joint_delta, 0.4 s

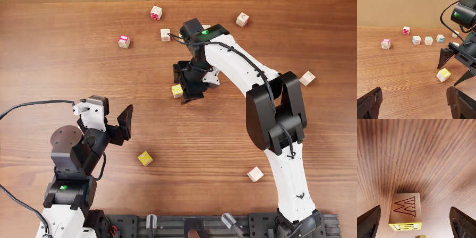R joints 27 140 115 -64 -24 101, 396 28 27, -16 39 -91, -96 -28 5, 74. L joints -3 46 14 12 16 -4, 298 191 162, 89 -32 -33, -28 -95 16, 74. Camera 64 30 787, 30 1 -95, -1 -100 -1

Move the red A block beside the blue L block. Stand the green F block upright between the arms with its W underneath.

R425419587335551369501 L535860708462806828499
